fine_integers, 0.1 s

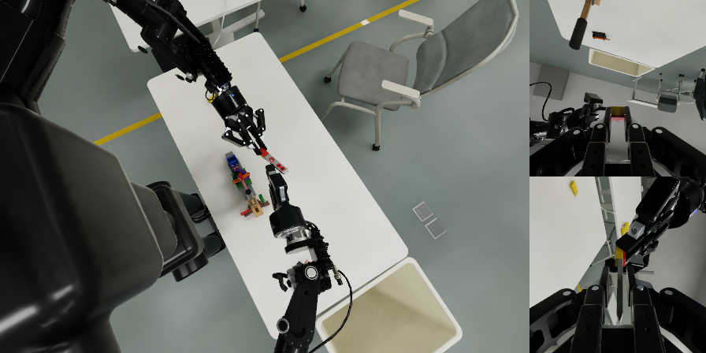R 357 -26 327, 20 94 -29, 12 27 96, 20. L 361 44 318, 16 -87 -46, 94 28 -21, 18. Camera 280 -142 846, 11 21 -97, 89 -46 0
35677,-2613,32653,3341,24335,18236,1990,36118,4442,31784,12021,18542,-9712,1799

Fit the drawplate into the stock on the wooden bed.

35656,-2129,32576,3343,24329,18235,1902,36116,4439,31783,12022,18540,-9716,324
